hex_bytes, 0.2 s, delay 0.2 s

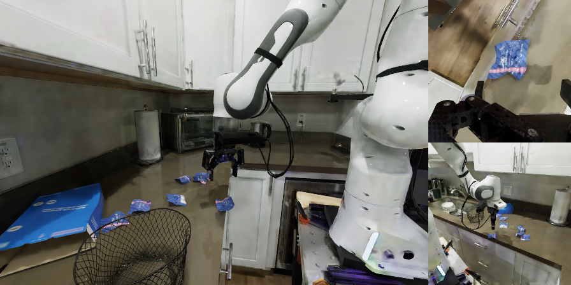R 35 262 561, -2 100 -3, -91 -3 -41, 88. Camera 365, 0 23 97, 100 -1 0

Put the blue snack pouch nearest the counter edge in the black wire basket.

80480284781080683F001
